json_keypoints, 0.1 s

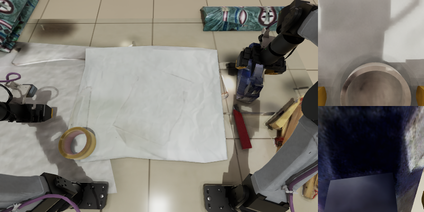R 446 -370 67, 18 -3 -98, -22 -98 -1, 93. L 267 458 13, 32 -1 -95, 0 -100 1, 80. Camera 72 -13 546, 40 1 -92, 2 -100 -1
{"right": {"points": [424.6, -366.2, 185.1, 458.3, -315.5, 67.4, 433.6, -425.3, 66.8]}, "left": {"points": [227.7, 458.5, 126.7, 266.7, 407.9, 13.5, 266.5, 507.6, 12.9]}}

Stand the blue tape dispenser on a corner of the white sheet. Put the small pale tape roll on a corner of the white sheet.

{"right": {"points": [427.3, -366.3, 177.0, 459.4, -314.9, 59.0, 435.0, -425.2, 58.4]}, "left": {"points": [227.0, 457.0, 125.3, 264.7, 405.4, 12.0, 264.9, 505.6, 10.8]}}
